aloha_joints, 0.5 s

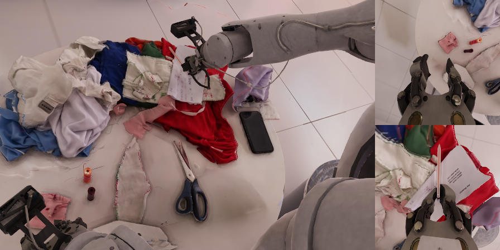R joints -7 -96 -47 -41 50 30 16, 569 -38 99, 48 1 -88, 13 -99 6, 6. L joints 149 -38 -108 -124 19 35 -14, 222 463 168, 52 24 -82, 42 -91 0, 40. Camera 62 462 822, 36 -46 -81, -44 -85 28
[2.600, -0.656, -1.888, -2.162, 0.339, 0.609, -0.248, 0.33, -0.121, -1.669, -0.827, -0.719, 0.867, 0.532, 0.275, 0.05]

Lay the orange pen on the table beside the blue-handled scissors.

[2.600, -0.656, -1.888, -2.162, 0.339, 0.609, -0.248, 0.35, -0.055, -1.637, -0.810, -0.811, 0.878, 0.563, 0.263, 0.00]
